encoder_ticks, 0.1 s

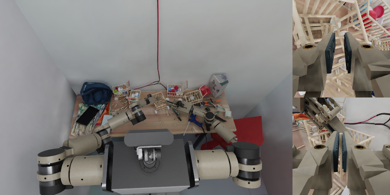R joints 124 -72 42 65 -65 27 -88, 504 -157 134, 52 82 -24, 85 -52 7, 3. L joints -123 -123 149 -46 4 44 -83, 552 -93 97, 51 -54 -67, 2 -77 64, 11. Camera -147 7 1267, 52 -1 -85, -4 -100 -2
3463,1228,2528,2783,1303,2351,1051,3,645,651,3743,1524,2095,2554,1099,11

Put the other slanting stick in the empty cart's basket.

3463,1228,2528,2783,1303,2351,1051,2,666,680,3768,1411,2100,2636,1102,11
